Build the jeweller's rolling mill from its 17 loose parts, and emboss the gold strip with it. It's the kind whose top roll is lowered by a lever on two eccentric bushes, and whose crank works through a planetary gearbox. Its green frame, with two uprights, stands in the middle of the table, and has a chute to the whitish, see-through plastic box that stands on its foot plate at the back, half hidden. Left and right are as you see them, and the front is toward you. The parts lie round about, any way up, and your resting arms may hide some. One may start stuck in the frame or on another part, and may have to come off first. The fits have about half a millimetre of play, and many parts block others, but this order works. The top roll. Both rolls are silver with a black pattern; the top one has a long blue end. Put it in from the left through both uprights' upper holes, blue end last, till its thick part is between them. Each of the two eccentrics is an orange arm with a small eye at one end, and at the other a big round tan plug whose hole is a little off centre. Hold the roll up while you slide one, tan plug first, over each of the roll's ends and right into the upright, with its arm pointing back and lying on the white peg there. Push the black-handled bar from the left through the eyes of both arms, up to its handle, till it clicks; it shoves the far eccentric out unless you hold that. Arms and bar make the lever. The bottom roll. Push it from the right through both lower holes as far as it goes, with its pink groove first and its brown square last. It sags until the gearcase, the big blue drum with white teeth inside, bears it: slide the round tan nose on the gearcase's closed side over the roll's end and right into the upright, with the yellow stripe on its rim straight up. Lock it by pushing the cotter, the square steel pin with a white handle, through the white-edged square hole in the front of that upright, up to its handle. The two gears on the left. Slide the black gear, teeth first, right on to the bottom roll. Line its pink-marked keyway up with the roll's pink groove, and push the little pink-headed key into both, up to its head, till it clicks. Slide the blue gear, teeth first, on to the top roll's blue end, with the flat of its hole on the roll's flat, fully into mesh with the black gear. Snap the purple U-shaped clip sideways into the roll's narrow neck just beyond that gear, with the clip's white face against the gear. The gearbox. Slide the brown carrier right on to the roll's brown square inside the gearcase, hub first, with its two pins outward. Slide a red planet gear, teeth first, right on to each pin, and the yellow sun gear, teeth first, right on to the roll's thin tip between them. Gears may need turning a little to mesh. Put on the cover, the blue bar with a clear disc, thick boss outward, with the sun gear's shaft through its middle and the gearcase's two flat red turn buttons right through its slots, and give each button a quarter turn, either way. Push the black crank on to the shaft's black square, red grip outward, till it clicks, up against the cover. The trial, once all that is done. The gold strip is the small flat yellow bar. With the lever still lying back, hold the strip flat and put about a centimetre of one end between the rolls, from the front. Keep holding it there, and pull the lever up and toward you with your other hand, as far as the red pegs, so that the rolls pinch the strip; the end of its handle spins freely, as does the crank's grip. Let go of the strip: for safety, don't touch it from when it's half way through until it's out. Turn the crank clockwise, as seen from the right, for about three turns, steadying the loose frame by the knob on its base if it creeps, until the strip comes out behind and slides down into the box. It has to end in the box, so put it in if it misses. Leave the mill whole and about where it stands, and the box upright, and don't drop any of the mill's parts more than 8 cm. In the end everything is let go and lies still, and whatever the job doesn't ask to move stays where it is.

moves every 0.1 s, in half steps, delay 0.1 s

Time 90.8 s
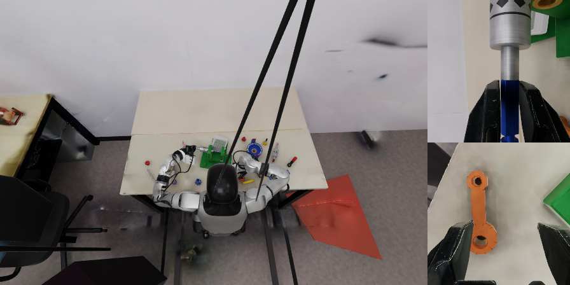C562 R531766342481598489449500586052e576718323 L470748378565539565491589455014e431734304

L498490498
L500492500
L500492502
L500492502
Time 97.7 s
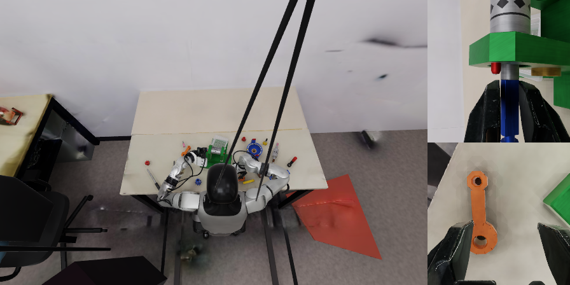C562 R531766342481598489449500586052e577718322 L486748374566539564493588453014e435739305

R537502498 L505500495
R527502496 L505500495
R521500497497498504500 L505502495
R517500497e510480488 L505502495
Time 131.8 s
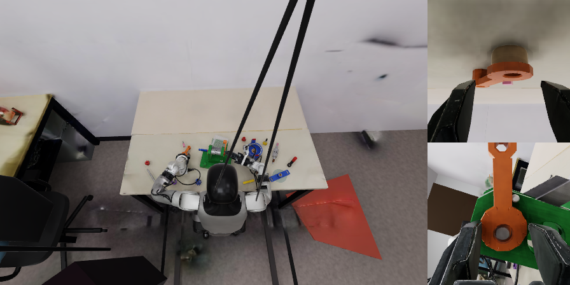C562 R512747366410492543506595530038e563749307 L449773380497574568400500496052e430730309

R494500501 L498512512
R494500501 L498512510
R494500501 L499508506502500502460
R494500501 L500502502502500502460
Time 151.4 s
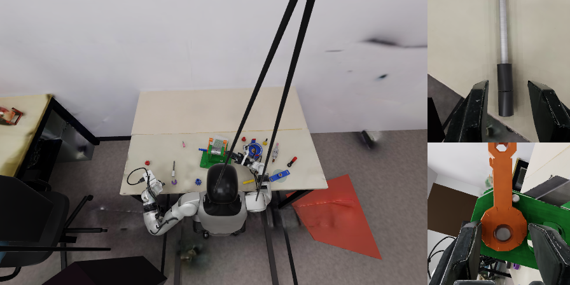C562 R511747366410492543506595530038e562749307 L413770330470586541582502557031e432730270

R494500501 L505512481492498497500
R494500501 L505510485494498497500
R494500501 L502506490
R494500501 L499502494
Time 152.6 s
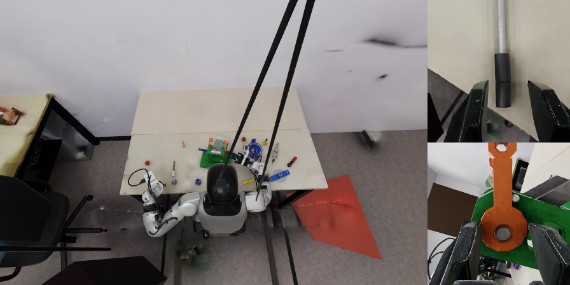C562 R511747366410492543506595530038e562749307 L415771328471587540582501557031e431728269

R492500501 L496504489
R494500501 L495502493
R494500501 L497504491
R494500501 L497504491e502504498
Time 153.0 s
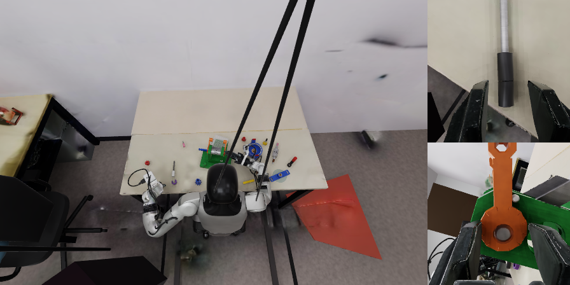C562 R511747366410492543506595530038e562749307 L414771328471587539582501558031e431727268

R494500501 L497504491e504506499
R494500501 L498504489
R494500501 L494502489
R494500501 L493502491
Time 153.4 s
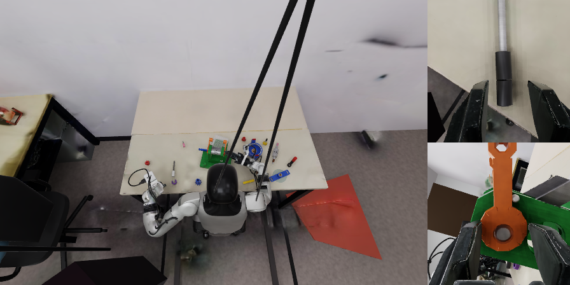C562 R511747366410492543506595530038e562749307 L415771328471587539582502557031e431728269

R494500501 L495502493
R494500501 L495502493
R494500501 L495502491e502504498
R494500501 L496502489e502504498
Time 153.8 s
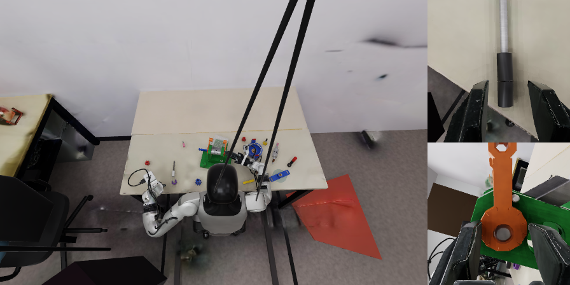C562 R511747366410492543506595530038e562749307 L415771328471587539582501557031e431727269

R494500501 L496504489
R494500501 L493502491
R494500501 L495502491
R494500501 L495502491
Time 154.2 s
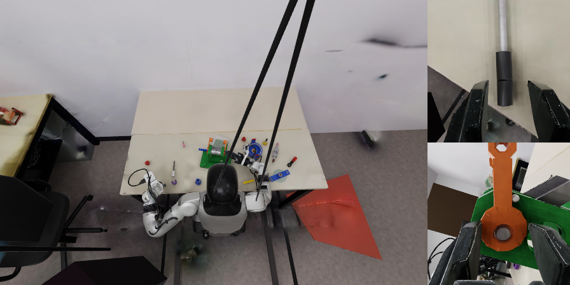C562 R511747366410492543506595530038e562749307 L415771328471587539582501557031e431728269

R494500501 L495504491e502502498
R494500501 L497502493e502504500
R494500501 L497504491
R494500501 L494504489
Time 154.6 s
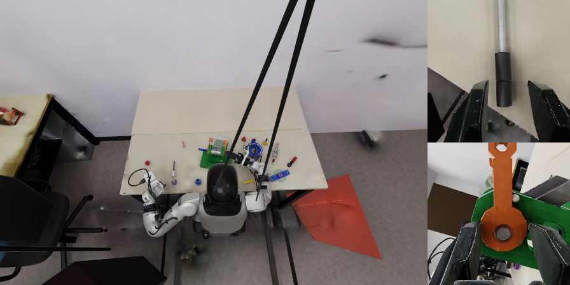C562 R511747366410492543506595530038e562749307 L415771328471587540582501557031e431728269

R494500501 L491516494
R494500501 L488528500
R494500501 L488526498
R494500501 L487526496495494503500
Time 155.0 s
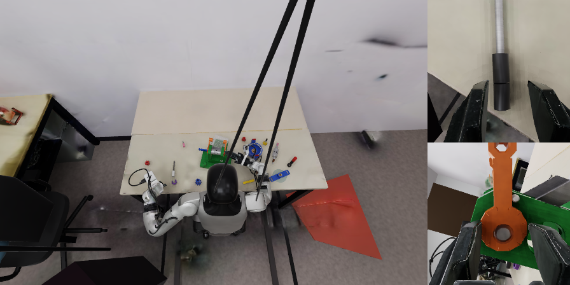C562 R511747366410492543506595530038e562749307 L415773329472588540582500557031e431729270

R494500501 L487526496496494501500
R494500501 L486526500
R494500501 L487520494e507518507
R494500501 L489518494e507520505
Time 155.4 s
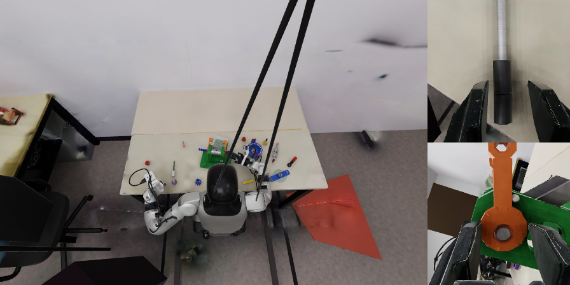C562 R511747366410492543506595530038e562749307 L414777331472588539581500558031e432731271

R494500501 L489518492
R494500501 L485518491495496503500
R494500501 L489522494
R494500501 L491520494
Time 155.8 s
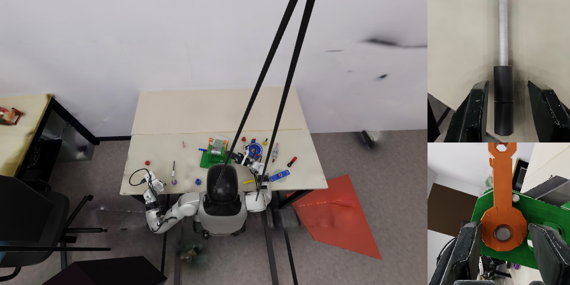C562 R511747366410492543506595530038e562749307 L413779331472588539581500559031e433734273

R494500501 L491512492495498503470
R494500501 L493508491496498501470
R494500501 L495506491496498501484
R494500501 L495506491498498502485
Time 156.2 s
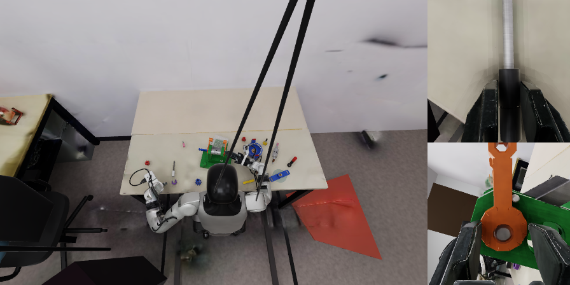C562 R511747366410492543506595530038e562749307 L412780332471588539581500559016e433734273

R494500501 L496506489496498501485
R494500501 L496506489496500501485
R494500501 L496506489
R494500501 L496506489
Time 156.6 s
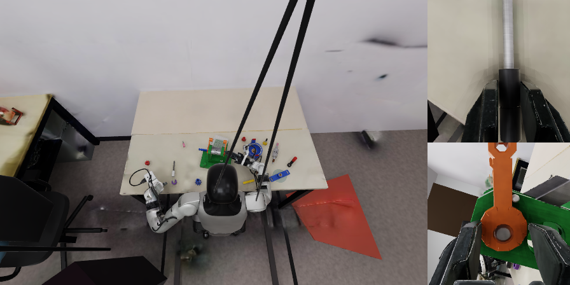C562 R511747366410492543506595530038e562749307 L412780332471587539581500559016e433734273

R494500501 L496506489
R494500501 L496506489
R494500501 L496506489
R494500501 L495504491
R494500501 L495504491
R494500501 L497504491e504508499
R494500501 L497504491e504508499
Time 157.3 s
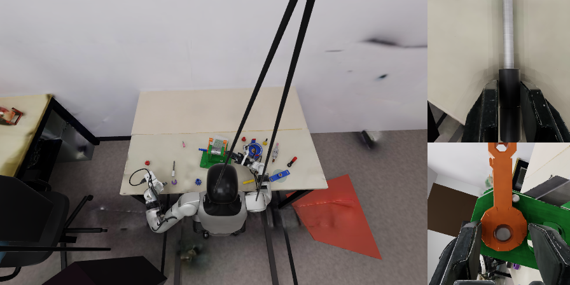C562 R511747366410492543506595530038e562749307 L412780332472588539581500559016e433734273

R494500501 L497504491
R494500501 L497504491
R494500501 L497504493
R494500501 L499504494
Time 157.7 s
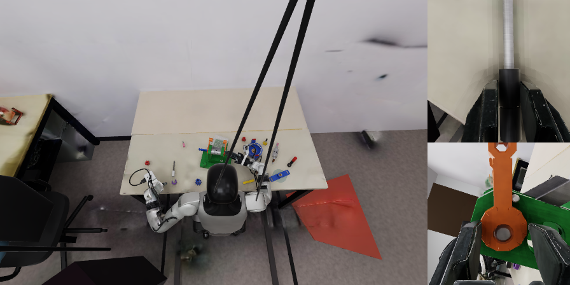C562 R511747366410492543506595530038e562749307 L412780332471588539581500559016e433735274

R494500501 L499504494
R494500501 L499490496
R494500501 L499478496
R494500501 L500466498
R494500501 L501456506504502499490
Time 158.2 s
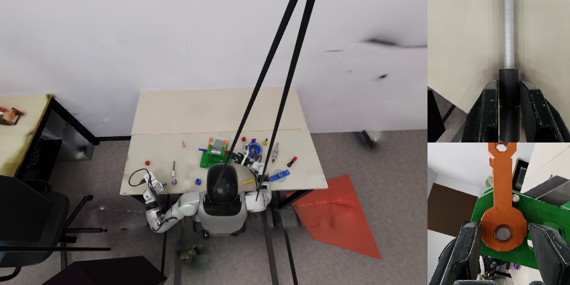C562 R511747366410492543506595530038e562749307 L411779330470589536580503560016e433734274

R494500501 L498452536513504504490
R494500501 L495450562519508507490
R494500501 L490448580523508510490
R494500501 L492462558515504507490e492506537
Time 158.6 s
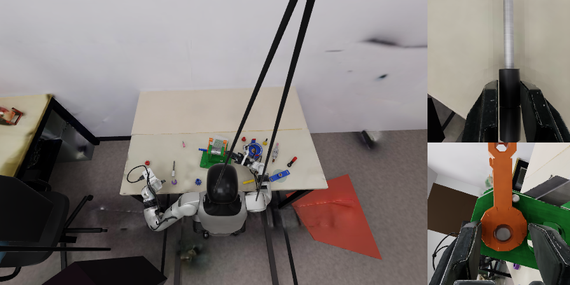C562 R511747366410492543506595530038e562749307 L411772336469585541582502557016e431733276

R494500501 L490458569519506509490e494508546
R494500501 L488444593526510515490
R494500501 L487430611533514518490
R494500501 L491428614535516518490
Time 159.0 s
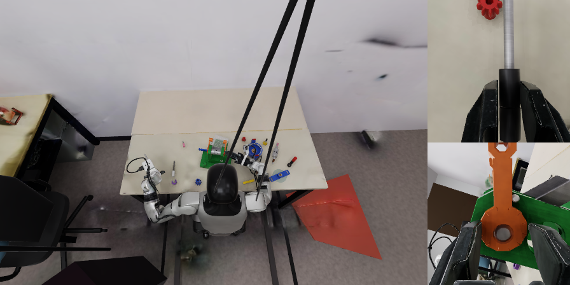C562 R511747366410492543506595530038e562749307 L409762353467575556586499552016e429733286

R494500501 L496428609537520519490
R494500501 L499428603539522519490
R494500501 L504432594540522517490
R494500501 L509432591542524517490
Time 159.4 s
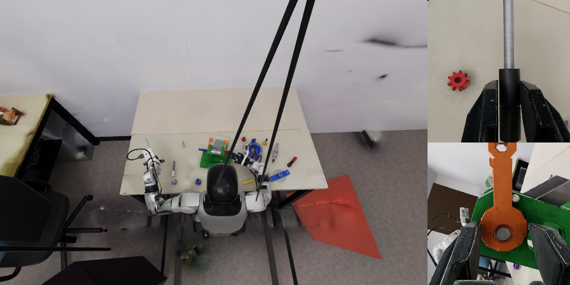C562 R511747366410492543506595530038e562749307 L409753370469559575591497540016e428732294

R494500501 L516434582540526517490
R494500501 L521434577540528517490
R494500501 L527434569539530519490
R494500501 L529432566537532521490
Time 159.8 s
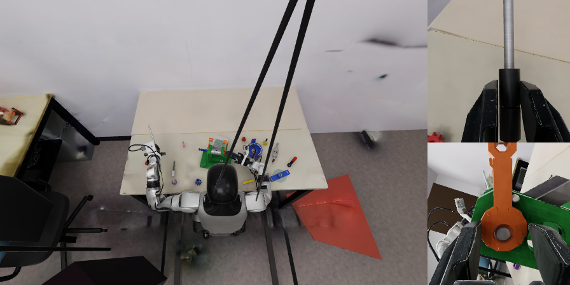C562 R511747366410492543506595530038e562749307 L413745383479540589597497525016e428731298

R492500501 L535434559534534524490
R494500501 L540434553532534526490
R494500501 L545438546530534527490
R494500501 L548438541528536529490
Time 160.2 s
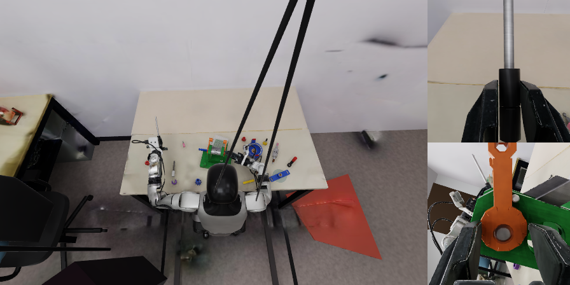C562 R511747366410492543506595530038e562749307 L418739391491525596600505508016e429731302

R494500501 L549440535525536531490
R494500501 L551440531523536530490
R494500501 L554446528521536532490
R494500501 L555448524521536534490
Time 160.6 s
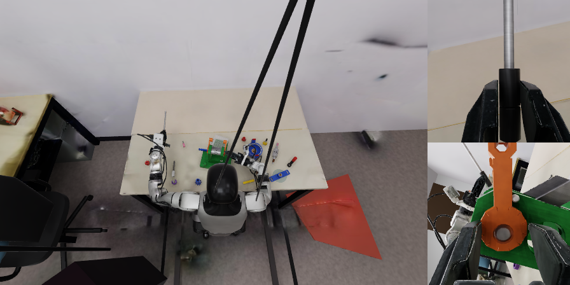C562 R511747366410492543506595530038e562749307 L428732397512514598596522485016e429729306

R494500501 L554452517518536536490
R494500501 L553458513516536535490
R494500501 L549464508514534535490
R494500501 L548470506514534535490
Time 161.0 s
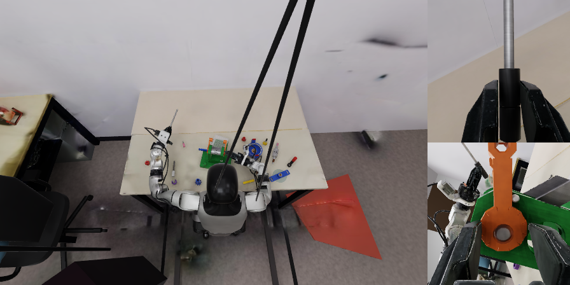C562 R511747366410492543506595530038e562749307 L436728400530511595586541468016e430727311

R494500501 L546476504512534537490
R494500501 L544480501512534537490
R494500501 L543488499510534536490
R494500501 L541494497508534536490
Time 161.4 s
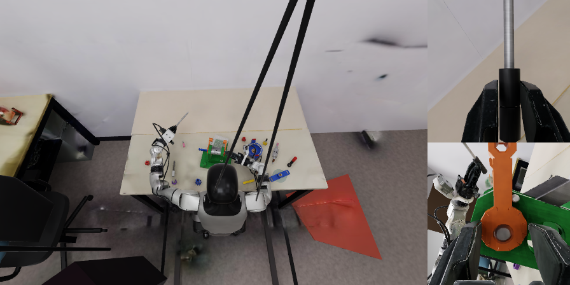C562 R511747366410492543506595530038e562749307 L443728400544516589570556456016e431726314

R494500501 L539500495508534536490
R494500501 L538504494506534538490
R494500501 L536508492506534538490
R494500501 L534512490506532538490
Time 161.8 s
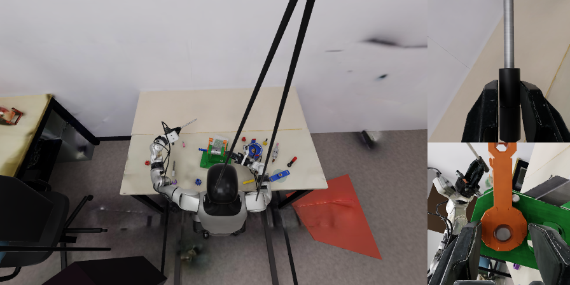C562 R511747366410492543506595530038e562749307 L449732399557528578543571444016e433723319

R494500501 L533518487504532537490
R494500501 L533518487504532537490
R494500501 L530518489504530535490
R494500501 L526518488505526531490
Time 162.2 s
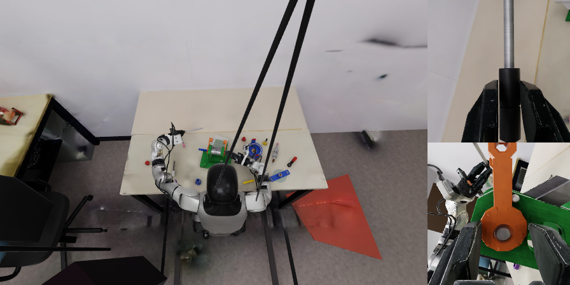C562 R511747366410492543506595530038e562749307 L452737397562540568520576438016e435722323

R494500501 L522510492504522525490
R494500501 L519504493505520519490
R494500501 L517498497506516515490
R494500501 L515498496506514513490
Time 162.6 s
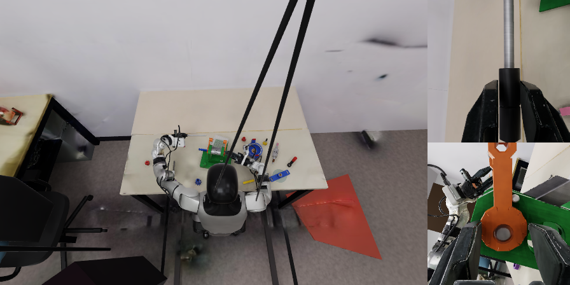C562 R511747366410492543506595530038e562749307 L455743395562551560500576435016e437721325

R494500501 L515494496506514513490
R494500501 L516492499506514513490
R494500501 L514492498506512511490
R494500501 L512488500505508507490
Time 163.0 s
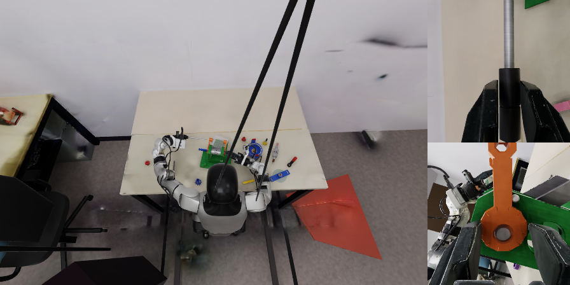C562 R511747366410492543506595530038e562749307 L456745394562555556491576435016e438721326

R494500501 L511482504506506503490
R494500501 L510480504506504501490
R494500501 L507480505506504499490
R494500501 L507478505506504499490
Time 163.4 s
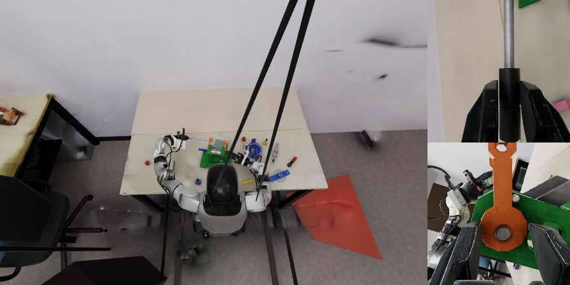C562 R511747366410492543506595530038e562749307 L456746393561557555488575435016e438720326

R494500501 L505478505506504499490
R494500501 L510478504506504499490
R494500501 L510476504508504499490
R494500501 L510476504508504499490
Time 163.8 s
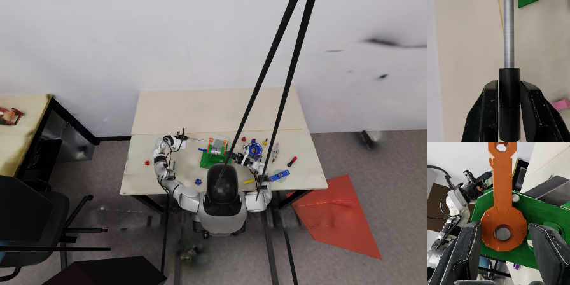C562 R511747366410492543506595530038e562749307 L456747393561557554488575435016e438720326

R494500501 L507476505508504499490
R494500501 L503476505506502499490
R494500501 L503478505506502499490
R494500501 L505476505506502499490
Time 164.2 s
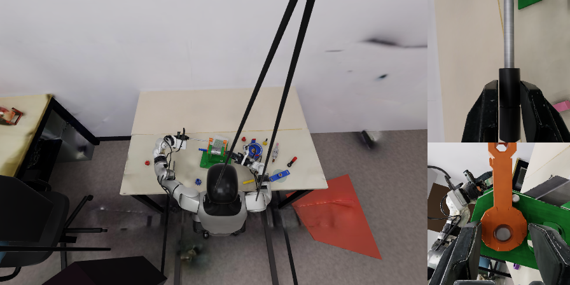C562 R511747366410492543506595530038e562749307 L457747393561557554488575435016e438721326

R494500501 L505476505506504499490
R494500501 L505476505506504499490
R494500501 L505476505509504497490
R494500501 L510478504509504497490
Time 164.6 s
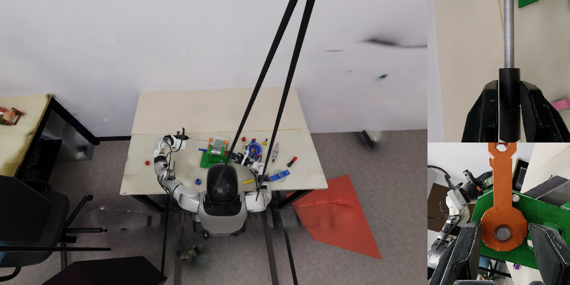C562 R511747366410492543506595530038e562749307 L456746393561557555488575435016e438720326

R494500501 L509478506509504497490
R494500501 L509478506506504499490
R494500501 L507478505506502499490
R494500501 L509476506506504499490
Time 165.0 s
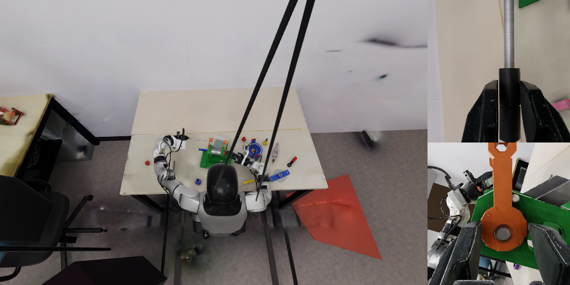C562 R511747366410492543506595530038e562749307 L456746393561557555488575435016e438720326

R494500501 L510476504506504499490
R494500501 L507478505506504499490
R494500501 L510476504506504499490
R494500501 L507478505506504499490
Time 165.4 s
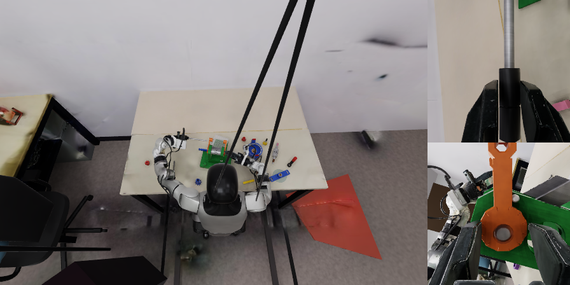C562 R511747366410492543506595530038e562749307 L456746393561557555488575435016e438720326

R494500501 L509476506508504499490
R494500501 L505478505508502499490
R494500501 L508478503508504499490
R494500501 L506476503506504499490
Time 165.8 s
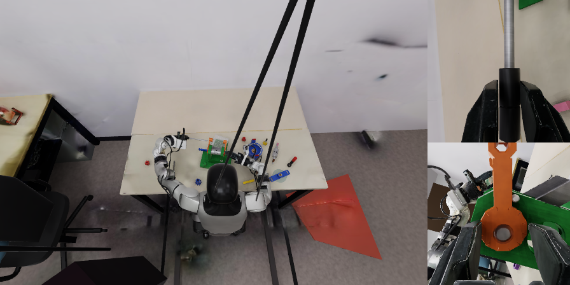C562 R511747366410492543506595530038e562749307 L457746393561557555488575435016e438720326

R494500501 L505476505506502499490
R494500501 L505476505506502499490
R494500501 L507474505509502497490
R494500501 L505476505509502497490
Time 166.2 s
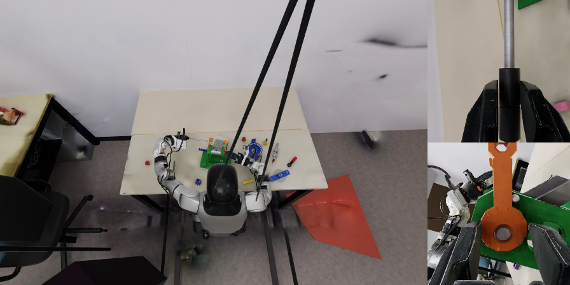C562 R511747366410492543506595530038e562749307 L457747393561557554487575435016e438721326

R494500501 L505470505509504497490
R494500501 L507462507509504497490
R494500501 L507462507509504497490
R494500501 L510460510509504495490
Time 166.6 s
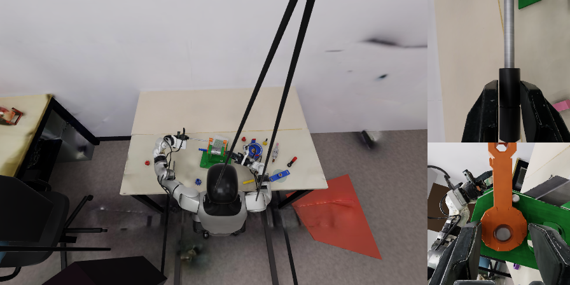C562 R511747366410492543506595530038e562749307 L457746393561557554487575435016e438720326

R494500501 L510458510511504496490
R494500501 L510460510511504496490
R494500501 L511466506509504497490
R494500501 L509468506509504497490
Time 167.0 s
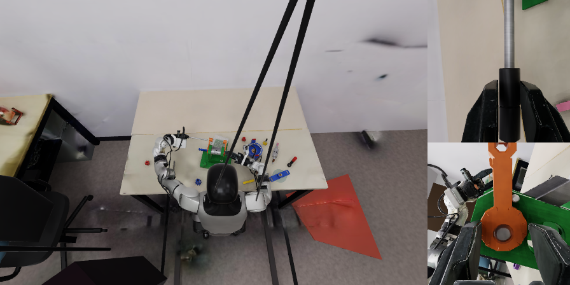C562 R511747366410492543506595530038e562749307 L457744394562557555487576436016e438719327

R494500501 L509470506509504497490
R494500501 L507470505509504497490
R494500501 L507470505509504497490
R494500501 L509472506509504497490
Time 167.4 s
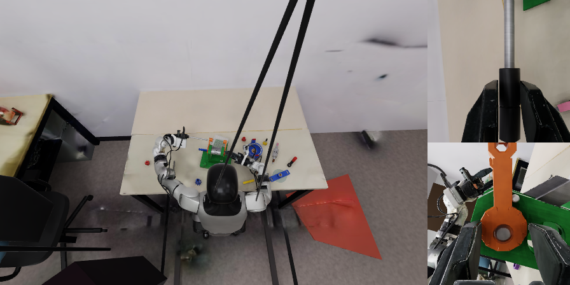C562 R511747366410492543506595530038e562749307 L457744394562557555487576436016e438719327

R494500501 L509472506509504495490
R494500501 L509472506509504495490
R494500501 L509472506509502497490
R494500501 L511470506509504497490
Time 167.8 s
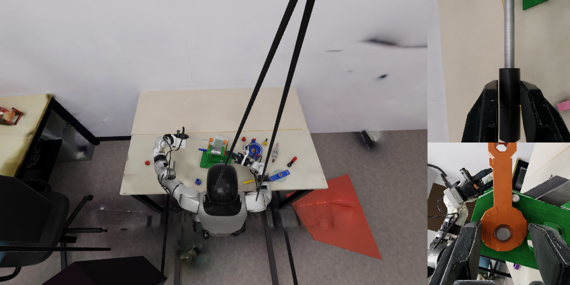C562 R511747366410492543506595530038e562749307 L457744394562557555487576436016e438719327

R494500501 L511470506509504497490
R494500501 L507472505509502497490
R494500501 L509474506509504497490
R494500501 L509472506509504497490
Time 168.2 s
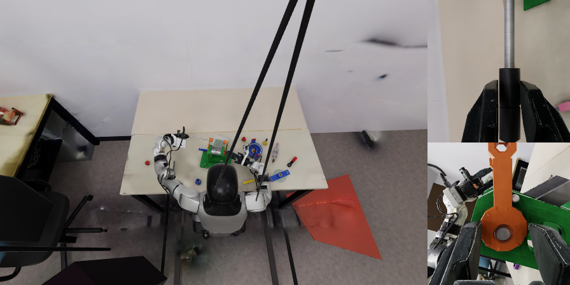C562 R511747366410492543506595530038e562749307 L457744394562556555487576436016e438719327

R494500501 L505472505507502497490
R494500501 L510474504507504497490
R494500501 L510474504509504497490
R494500501 L508474503509504497490
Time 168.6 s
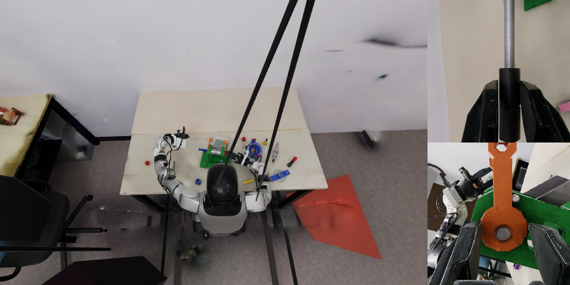C562 R511747366410492543506595530038e562749307 L457743394562556555487576436016e438719327

R494500501 L507474505509504497490
R494500501 L507474505509504497490
R494500501 L507474505507502497490
R494500501 L510474504507504497490
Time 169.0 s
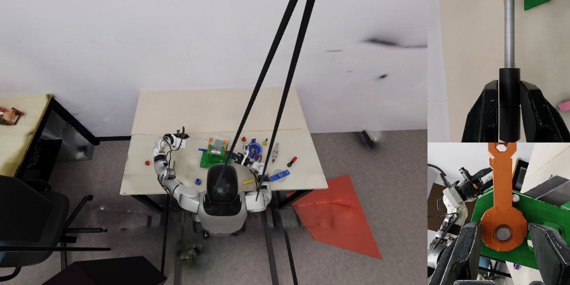C562 R511747366410492543506595530038e562749307 L457743394562556555487576436016e438719327

R494500501 L511474504507504497490
R494500501 L508476503507504497490
R494500501 L509474506509504497490
R494500501 L509474506509504497490
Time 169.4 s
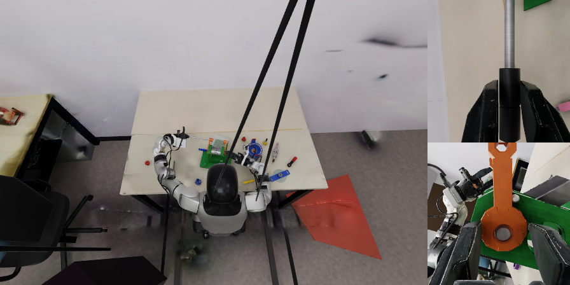C562 R511747366410492543506595530038e562749307 L457744394562557555487576436016e438719327

R494500501 L509472506509504497490
R494500501 L509472506509504497490
R494500501 L511472506509504495490
R494500501 L513472508509504495490
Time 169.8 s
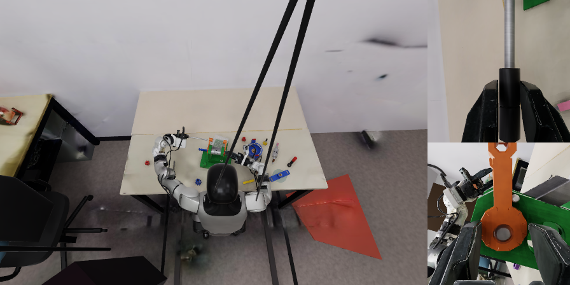C562 R511747366410492543506595530038e562749307 L456744394562557555487576436016e438719327

R494500501 L513472508509504495490
R494500501 L511470508509504497490
R494500501 L513472506509504497490
R494500501 L517472505509504497490
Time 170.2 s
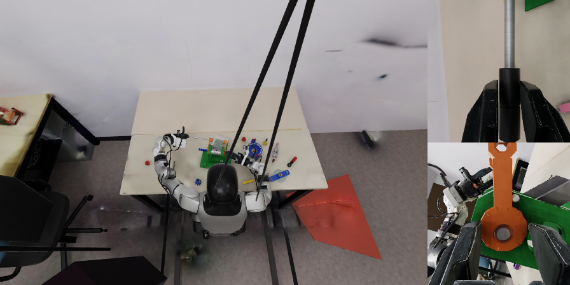C562 R511747366410492543506595530038e562749307 L457743394562556555488576436016e439719327

R494500501 L520474503509504497490
R494500501 L518474503509504497490
R494500501 L514472502509502497490
R494500501 L512470502509502497490
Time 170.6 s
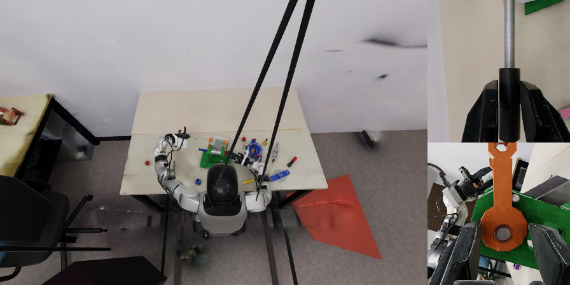C562 R511747366410492543506595530038e562749307 L459744394563556555487576437016e438720327

R494500501 L512472502509502497490
R494500501 L511470504509504495490
R494500501 L511470504509504495490
R494500501 L511470504509504497490
